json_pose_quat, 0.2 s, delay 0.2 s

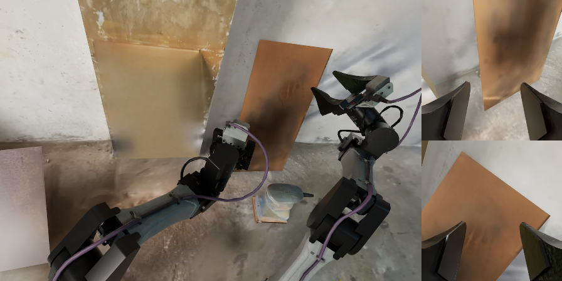R 476 -442 424, 75 57 35, 39 -79 47, 71. L 419 -224 228, 84 -54 -7, -53 -84 10, 64. Camera 3 0 784, 60 -20 -78, -13 -98 15
{"right": {"position": [0.476, -0.442, 0.424], "rotation": [0.053, -0.477, -0.316, -0.818], "gripper": 0.071}, "left": {"position": [0.419, -0.224, 0.228], "rotation": [0.226, 0.712, -0.170, 0.642], "gripper": 0.064}}

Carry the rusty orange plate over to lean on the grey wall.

{"right": {"position": [0.487, -0.452, 0.398], "rotation": [0.081, -0.505, -0.286, -0.810], "gripper": 0.070}, "left": {"position": [0.405, -0.216, 0.245], "rotation": [0.235, 0.699, -0.158, 0.657], "gripper": 0.065}}
